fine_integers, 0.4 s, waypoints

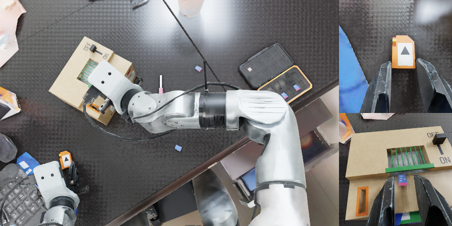R 373 28 115, 70 47 -53, 55 -83 0, 20. L 242 181 15, 72 -5 -69, -7 -100 0, 25. Camera 142 -47 720, 19 -6 -98, -35 -94 -1
37278,2828,11460,-24233,-7294,-13358,1961,24241,18117,1535,28575,-979,12217,2494

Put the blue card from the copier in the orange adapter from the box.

37199,2838,9944,-24234,-7275,-13390,1969,24231,18185,1489,28627,-974,12176,0
